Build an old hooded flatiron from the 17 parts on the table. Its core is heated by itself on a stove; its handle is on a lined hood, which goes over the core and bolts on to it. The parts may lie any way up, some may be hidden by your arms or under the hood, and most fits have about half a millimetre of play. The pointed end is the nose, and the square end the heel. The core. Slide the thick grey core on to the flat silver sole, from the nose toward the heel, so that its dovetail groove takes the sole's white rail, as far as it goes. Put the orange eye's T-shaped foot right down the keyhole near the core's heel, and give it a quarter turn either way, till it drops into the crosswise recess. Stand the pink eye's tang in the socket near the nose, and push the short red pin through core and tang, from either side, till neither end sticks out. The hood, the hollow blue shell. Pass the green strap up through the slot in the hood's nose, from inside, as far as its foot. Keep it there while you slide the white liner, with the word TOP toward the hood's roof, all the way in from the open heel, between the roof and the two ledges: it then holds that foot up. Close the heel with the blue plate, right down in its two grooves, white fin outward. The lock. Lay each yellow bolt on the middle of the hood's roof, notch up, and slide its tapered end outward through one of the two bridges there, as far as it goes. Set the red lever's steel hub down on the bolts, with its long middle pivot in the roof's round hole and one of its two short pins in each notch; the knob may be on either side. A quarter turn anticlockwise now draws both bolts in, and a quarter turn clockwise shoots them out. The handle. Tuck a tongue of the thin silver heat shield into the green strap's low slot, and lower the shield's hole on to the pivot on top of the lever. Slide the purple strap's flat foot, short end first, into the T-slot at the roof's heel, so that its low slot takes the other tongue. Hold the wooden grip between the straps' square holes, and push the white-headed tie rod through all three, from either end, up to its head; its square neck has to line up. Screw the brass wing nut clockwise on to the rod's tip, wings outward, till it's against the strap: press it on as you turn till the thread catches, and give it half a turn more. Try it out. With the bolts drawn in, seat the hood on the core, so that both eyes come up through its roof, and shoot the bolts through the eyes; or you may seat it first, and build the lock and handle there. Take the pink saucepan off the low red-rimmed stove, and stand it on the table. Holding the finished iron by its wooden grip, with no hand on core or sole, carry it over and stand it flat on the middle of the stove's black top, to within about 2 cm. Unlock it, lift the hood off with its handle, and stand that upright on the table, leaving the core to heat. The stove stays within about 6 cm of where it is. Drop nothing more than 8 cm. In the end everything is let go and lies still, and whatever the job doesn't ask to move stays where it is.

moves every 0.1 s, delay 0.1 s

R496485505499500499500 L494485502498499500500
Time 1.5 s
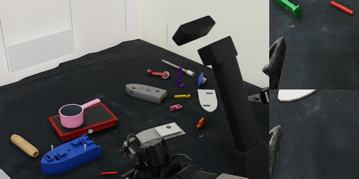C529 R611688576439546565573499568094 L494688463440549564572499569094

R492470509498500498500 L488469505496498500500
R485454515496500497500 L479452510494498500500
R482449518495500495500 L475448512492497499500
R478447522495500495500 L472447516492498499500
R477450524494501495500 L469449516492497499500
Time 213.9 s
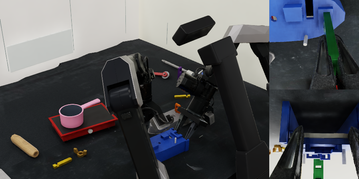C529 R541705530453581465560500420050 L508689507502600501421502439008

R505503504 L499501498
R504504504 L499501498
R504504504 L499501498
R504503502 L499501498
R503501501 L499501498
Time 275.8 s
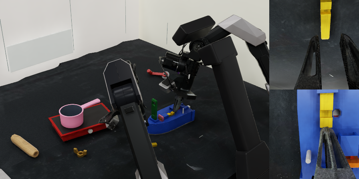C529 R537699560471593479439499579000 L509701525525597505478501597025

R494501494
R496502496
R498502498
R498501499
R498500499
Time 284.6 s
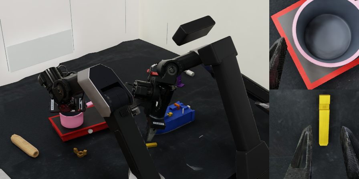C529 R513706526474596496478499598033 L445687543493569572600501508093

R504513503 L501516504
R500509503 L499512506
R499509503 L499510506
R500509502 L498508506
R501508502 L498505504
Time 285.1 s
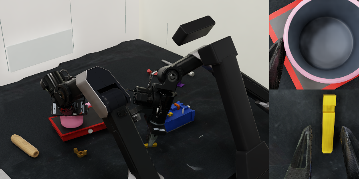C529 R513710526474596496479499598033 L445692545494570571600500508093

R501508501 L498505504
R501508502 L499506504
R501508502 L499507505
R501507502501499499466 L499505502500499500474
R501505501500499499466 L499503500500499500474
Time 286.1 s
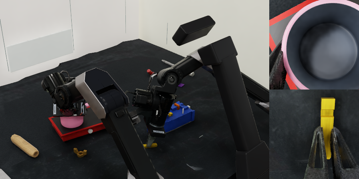C529 R513712526473596495478499598011 L445694548494570571600500509084

R501503502
R501503502
R501503502
R501503501
R501503501
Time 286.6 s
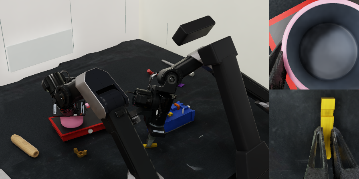C529 R513712526473596495478499598011 L445694548493570571600500509084

R501503501
R501503501
R507489497 L501489490
R514476493 L502478481
R524475486501498500490 L503481471501499500490
R528478478499496503490 L503485467503498502490
R531482479498496503490 L505493464502497502490
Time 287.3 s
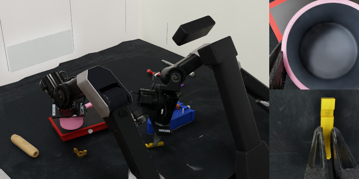C529 R519709523477597497477498597011 L446692540493572569599499511084

R533483484498495503490 L506494464502498501490
R533483487498495503490 L505494464503498501490
R534483488498495503490 L504495464503498502490
R527480503498492503490 L506496464502498502490
R520478519497490503490 L506496464502498501490
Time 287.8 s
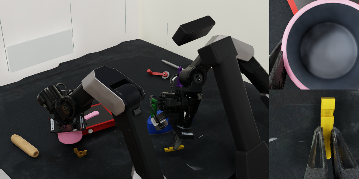C529 R536707517477597495468498595011 L447693521490572569599498516084

R514476529497491504490 L506496464502498501490
R509475534497492504490 L505497464502498502490
R506476533497492504490 L505498465502498502490
R505477535498493504490 L505498464501497502490
R496480534498495503490 L505499465501497501490
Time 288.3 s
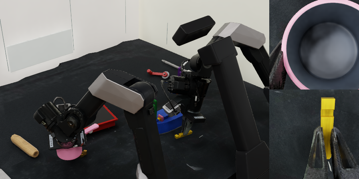C529 R544700532478597488449499586011 L449694500487572568598498521084

R485482532498497503490 L506499465
R478484532498498503490 L506500464501498501490
R485488518498499503490 L504499479
R483491518499499502490 L502508486
R480492520499497502490 L502516486502500501490
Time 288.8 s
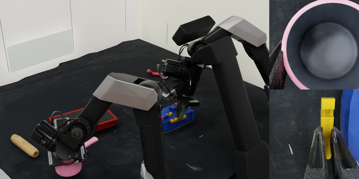C529 R539696545479597485443501582011 L451696487484571568597499524084

R475492525 L502521482
R483493516499499502490 L502517487
R485497512 L500508495
R487500510
R487501510 L499498501
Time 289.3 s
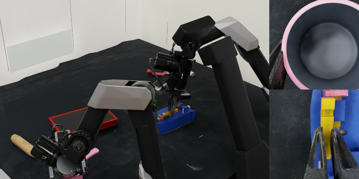C529 R532696555478596485442500582011 L452702481484571568597498526084

R490500507 L499498501
R491498505 L499498501
R492498504
R492499504
R493500504
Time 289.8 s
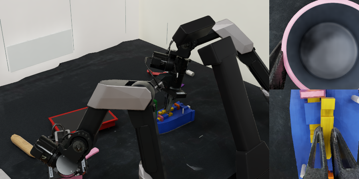C529 R529696558478596484442501581011 L452702482484571569597498525084

R493501504
R493499502500499501490
R495495500
R496494498
R497494498
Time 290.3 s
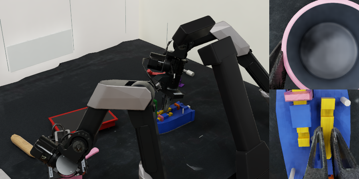C529 R527698560479597485442500581011 L452702482484571569597498525084

R497494498
R498494498
R498494498
R498495498
R498496499
R499496500
R499497499
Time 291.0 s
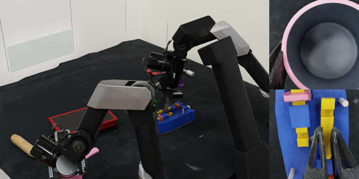C529 R527698561478596485442500582011 L452702482484571569597498525084

R499498499
hold
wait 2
R500503499500500501490 L500502500
R499506499500500503490 L501505501
R500507499 L502506501499499500490
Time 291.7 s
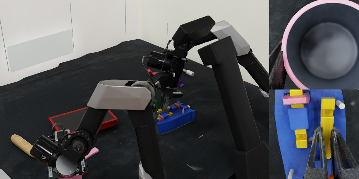C529 R526698560475596484442498581011 L451702482483570569597499524084

R501507500 L502507500
R501506501 L501506500
R501504501 L501506500
R501502501 L502506500
R501502501500500500514 L502504500500500499514
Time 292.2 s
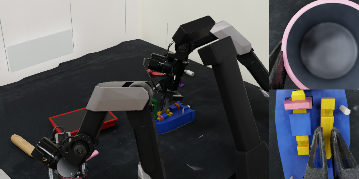C529 R526699559474595484442498581011 L451704482482570569597500525084

R501502501500500500506 L501503500500500499510
R501502501 L501502500500500499508
R502502501
hold
hold
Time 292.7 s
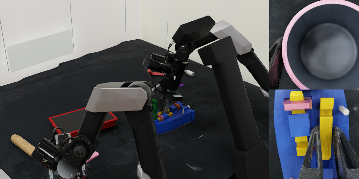C529 R526700560474595484442498581017 L451705481482571569597499525093

hold
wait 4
R501499499501499498500 L502492493
R503499499502499495500 L503484486
R502499499502499496483 L500478483
R499502498501499499483 L500476484500499504500
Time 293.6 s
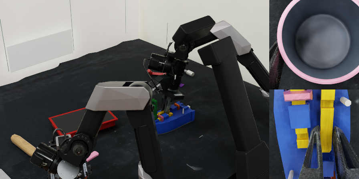C529 R528699561478597486441499581011 L454702477485571569597496525093

R500502499500500500489 L501478484500499503500
R502501502500500500489 L501478484
R502500502500500500489 L498485490
R503501501 L497485496
R503501502 L498484500
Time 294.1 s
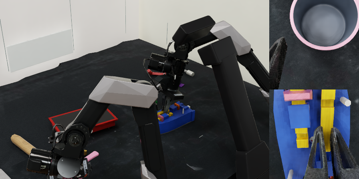C529 R528699560478596486441498581011 L455695471484571569597497525093

R503501502 L497483500
R502501502 L497486500
R502501502 L497491500
R503501502500499500490 L498495500
R505501504 L498496500
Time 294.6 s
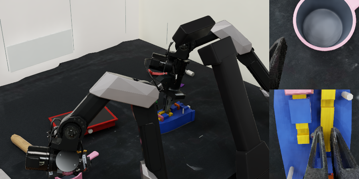C529 R529699561478596485440499580011 L455690471484571569597497526093

R507501505500498500490 L498496500
R505501504 L498497501
R505501504 L499497500
R505501504501499499490 L499497500
R506501505
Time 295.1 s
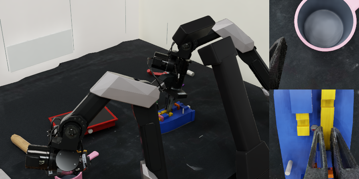C529 R531699563477596484438498579011 L454690471483571569597498526093

R504501503
R502501502
hold
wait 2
R501501501500499500514
hold
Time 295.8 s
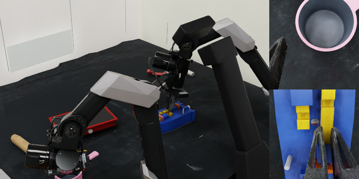C529 R532699563478596484437498578013 L454689471483571569597498526093

hold
R499499499500500500491
R499499499500500500491
R500500499500500500495
hold
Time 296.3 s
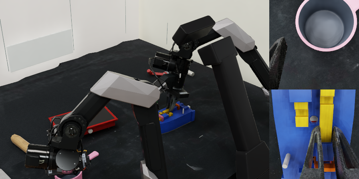C529 R532700564479597485438498578016 L454689471483571569597498526093

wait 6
R500495499
R500490499
R501488499
R500487498
R491492493498499504500
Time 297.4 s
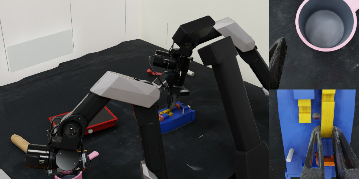C529 R533697564480597485438500578015 L454689471483571569597498526093

R482497487495499507500
R479500484494500508500
R478502483494500507500
R478502482494499507500
R479502482494499507500
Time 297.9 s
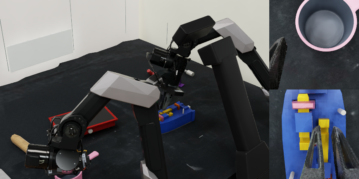C529 R523695557468591475438499578015 L454689471483571569597498526093

R487507490497500505484
R495512498500500502484
R501515500
R500514500
R501510501
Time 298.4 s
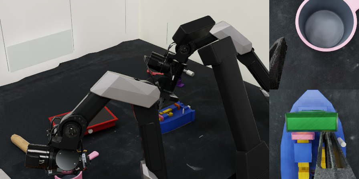C529 R519698554463588472438498578000 L454689471483571569597498526093

R501506502
R505502505
R509500508
R512500511
R513500512
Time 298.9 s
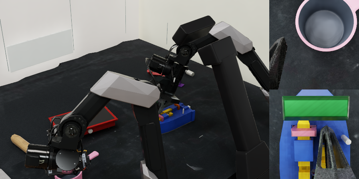C529 R522700555463589472437499578000 L454689471483571569597498526093

R512500511
R510500510
R508500509
R505500506
R504500505
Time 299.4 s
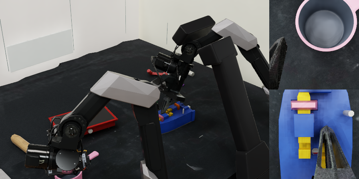C529 R526700558463589472437499578000 L454689471483571569597498526093

R505500506
R506500507
R506500507
R504500505
R502500504
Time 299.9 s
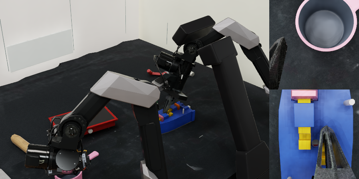C529 R528699560463588471437499578000 L454689471483571569597498526093

R502501504
R502501503
R501501503
R502502503
R501502503
R501502503
R501502502
R501501502
R501501502
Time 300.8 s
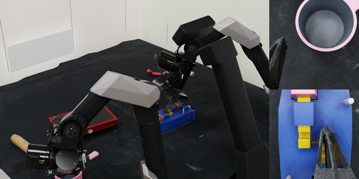C529 R528699560463588472437498578000 L454689471483571569597498526093

hold
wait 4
R501492500500500499540
R501483499500500499540
R500476500500500501529
R500472496498499502509
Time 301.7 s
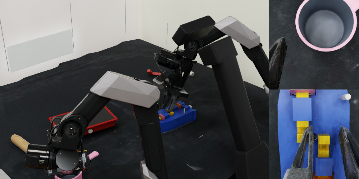C529 R531697562467591474438500578039 L454689471483571569597498526093

R495478496498500504500
R493486494498499505500
R495492493498498503500
R495494493498499503500
R494494493498499503500
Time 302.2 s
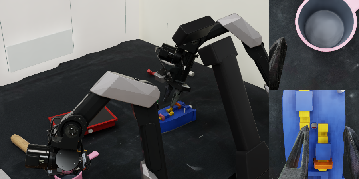C529 R531692563466591475439499579039 L454689471483571569597498526093

R495495492498498503500
R497496494
R498497497
R498498499
R498499499
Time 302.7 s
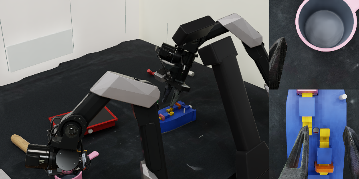C529 R530691562465590473438499578039 L454689471483571569597498526093

hold
hold
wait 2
R499501513503504501494 L507495512498498495500
R498503526506509503494 L515490523497496490500
R498503535508511504500 L519485532497498491500
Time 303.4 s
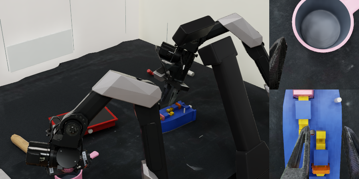C529 R528691565460589478441494581034 L456688475486574566595490531093

R500502537508511503500 L519484533496497491500
R499500533507510503500 L517486529497498492500
R499501533508511503500 L517488529498498492500
R500502536509512503500 L518492531497497490500
R501502531507510503500 L516493528498498492500
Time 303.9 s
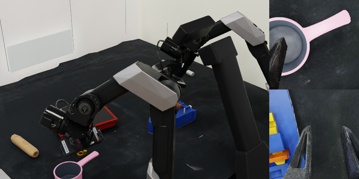C529 R527692580454588496456481588034 L465684487495579560589476539093

R500502532507510503500 L516494529498498491500
R500502535508511503500 L518497530496496488500
R500502532507510502500 L517498527497498489500
R501503532507510502500 L517499528497498489500
R499504535508511503500 L518501530496495487500
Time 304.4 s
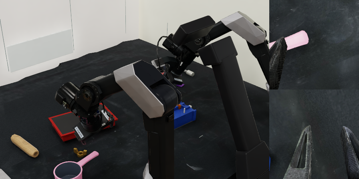C529 R526692597449584517474466590034 L474682502506583555578462549093

R500505531507510502500 L516501528497497489500
R501506531507510502500 L516502528497497489500
R500506534508511502500 L518502531496496487500
R501506531507510502500 L516502528496498489500
R500506531507510502500 L516503528496497489500
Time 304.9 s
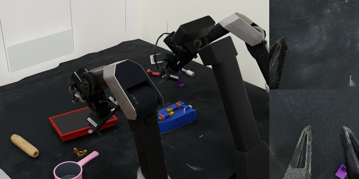C529 R525692611448578535490454588034 L483681515517583552566451556093

R500505535508511502500 L518503531495495487500
R500506531507510502500 L516503528496497489500
R499506531507510502500 L516504528496497489500
R498505535507511503500 L518504531495496487500
R499505532506510503500 L517504528496497489500
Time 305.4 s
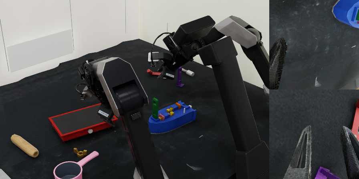C529 R524693628453569555509442581034 L492679529531581549548442566093

R500507531507510502500 L517506529496497489500
R499507532508511502500 L520505531495496487500
R499506529507510502500 L518505529496497488500
R495514529504506501500 L518509529496497488500
R492518529502503500500 L519510529495496488500
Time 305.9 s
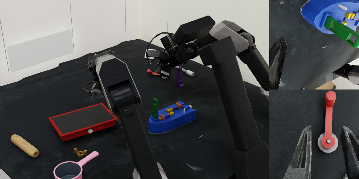C529 R523694641458560568523434572034 L500680541542577548532439572093

R493521528501503499500 L519511528496497489500
R496517516 L512510517497499494500
R500511507 L509510513497500495500
R501505502 L510508514497499494500
R502501503 L510508515498498495500
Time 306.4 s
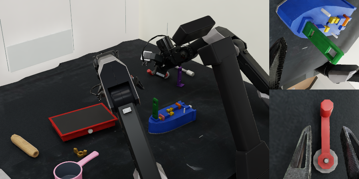C529 R521700649460559570525433570034 L506682551550573547518439577093

R503500503 L510510512498499495500
R503500502 L508507510499500496500
R502501501 L507505509499499497500
L507505508499499497500
L507505507499500497500
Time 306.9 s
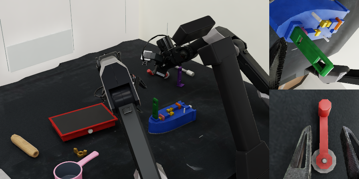C529 R521699649461559571525433570034 L509684555553571546513440579093

L506505507499500497500
L506505506
L504504503
L503503501
L503502501
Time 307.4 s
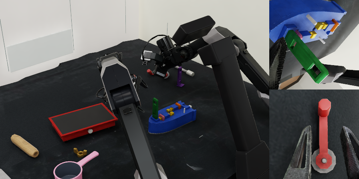C529 R521699649461559571525433570034 L510685557555570546511439579093

L503502501
L503502501
L502502500
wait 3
R496506508
R492511515
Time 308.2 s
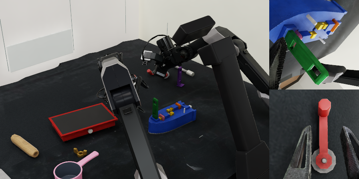C529 R521699650460559571526433570034 L510686557555570546511440579093

R493512512501499500500
R494515509
R493513509
R494512510
R495511508500500499493
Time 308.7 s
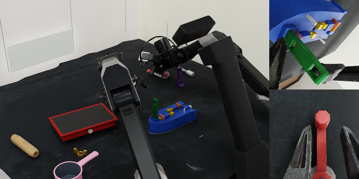C529 R518703655460558571526432569034 L510686557555570546511440579093

R495510506499500499493
R495509505
R496508505
R497508505
R496507505
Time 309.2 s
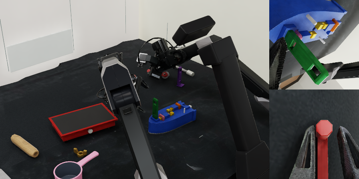C529 R516707659460558571525433570027 L511686557555570546511440579093

R497505503
R499504501500500500472
R500503500500499500472
R500501500500499500485
R500501500500500500485
